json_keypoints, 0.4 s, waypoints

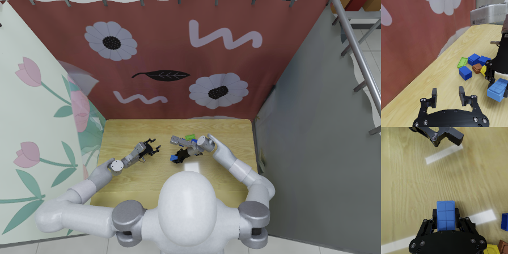R 353 97 68, -10 69 -72, 95 -15 -27, 31. L 418 209 141, 64 -68 -34, -76 -64 -14, 42. Camera 13 -3 1288, 41 1 -91, 0 -100 -1
{"right": {"points": [364.2, 13.9, 154.1, 328.3, 100.6, 75.0, 377.1, 92.9, 61.0]}, "left": {"points": [340.8, 291.6, 182.2, 394.4, 189.6, 136.6, 441.5, 229.3, 145.5]}}

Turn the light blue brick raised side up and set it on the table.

{"right": {"points": [326.4, 45.7, 143.1, 307.2, 104.3, 38.4, 345.3, 103.9, 38.1]}, "left": {"points": [328.6, 301.7, 180.0, 397.0, 211.7, 129.0, 438.8, 249.8, 156.6]}}
